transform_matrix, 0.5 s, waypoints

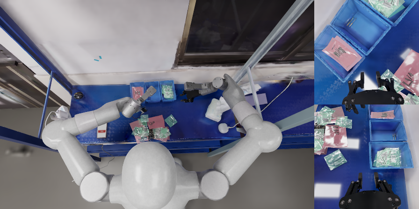R 489 -186 112, 2 71 -71, 99 7 10, 28. L 450 72 84, 39 -14 -91, -66 -73 -17, 28. Camera 37 -11 1163, 36 -1 -93, -3 -100 0
right matrix: -0.121 0.992 0.021 0.489 0.703 0.071 0.707 -0.186 0.701 0.100 -0.707 0.112; gripper: 0.028
left matrix: 0.638 -0.665 0.389 0.450 -0.670 -0.728 -0.145 0.072 0.379 -0.168 -0.910 0.084; gripper: 0.028

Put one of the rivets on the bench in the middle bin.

right matrix: -0.123 0.992 0.020 0.489 0.704 0.073 0.706 -0.186 0.699 0.101 -0.708 0.112
left matrix: 0.178 -0.953 0.244 0.372 -0.955 -0.227 -0.193 0.051 0.239 -0.198 -0.951 0.080; gripper: 0.026
